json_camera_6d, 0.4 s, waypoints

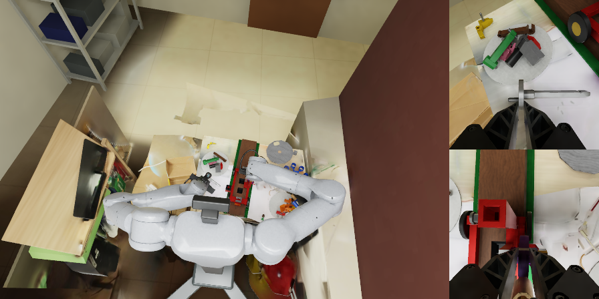R 141 137 1358, 4 22 97, 98 19 -8, 11. L -102 161 1379, 13 -14 98, 81 59 -2, 5. Camera 1355, 2 -48 -88
{"right": {"position": [0.141, 0.137, 1.358], "rotation": [0.203, -0.957, 0.209, 0.978, 0.190, -0.082], "gripper": 0.011}, "left": {"position": [-0.102, 0.161, 1.379], "rotation": [0.574, -0.798, -0.185, 0.809, 0.587, -0.022], "gripper": 0.005}}

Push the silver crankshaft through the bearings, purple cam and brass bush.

{"right": {"position": [0.141, 0.137, 1.358], "rotation": [0.203, -0.957, 0.209, 0.978, 0.190, -0.082], "gripper": 0.000}, "left": {"position": [-0.101, 0.176, 1.379], "rotation": [0.543, -0.829, -0.134, 0.831, 0.553, -0.056], "gripper": 0.000}}
